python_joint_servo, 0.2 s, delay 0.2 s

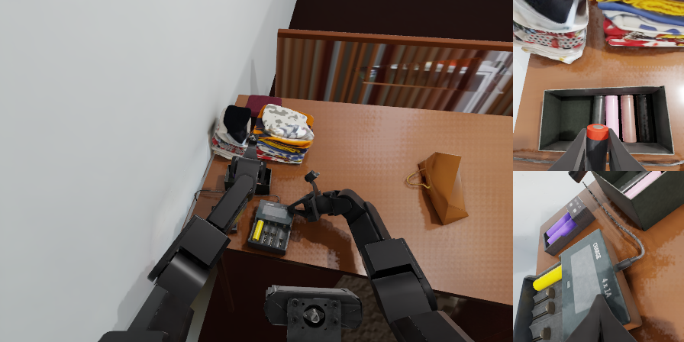R joints -39 7 18 -38 -53 57 56, 530 -27 44, 11 88 -46, 76 -38 -53, 0. L joints 43 -5 -36 63 15 23 -64, 634 112 101, 63 6 -78, -8 -99 -15, 18. Camera 0 48 871, 63 4 -77, 5 -100 -1
right.servo_j([-0.684, 0.115, 0.306, -0.656, -0.917, 0.988, 0.977])
right.gripper.move(0.000)
left.servo_j([0.751, -0.090, -0.623, 1.103, 0.256, 0.396, -1.110])
left.gripper.move(0.018)

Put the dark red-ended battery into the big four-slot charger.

right.servo_j([-0.665, 0.121, 0.311, -0.630, -0.911, 0.981, 0.984])
left.servo_j([0.613, -0.110, -0.643, 1.340, 0.232, 0.434, -1.085])
left.gripper.move(0.000)
